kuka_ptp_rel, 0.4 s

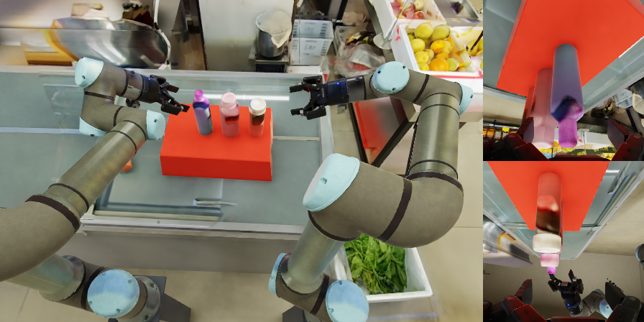R joints 65 -77 84 -50 -30 -145, 563 -166 376, 2 94 -33, -100 0 -7, 88. L joints 79 -89 107 -146 -122 40, 583 188 348, 40 -61 -68, 86 50 5, 87. Camera -90 -43 1056, 53 3 -85, 5 -100 0

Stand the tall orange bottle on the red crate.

L: PTP_REL {A1 6.04, A2 10.13, A3 -8.02, A4 11.91, A5 9.51, A6 -15.85}
L: GRIP(87.6)
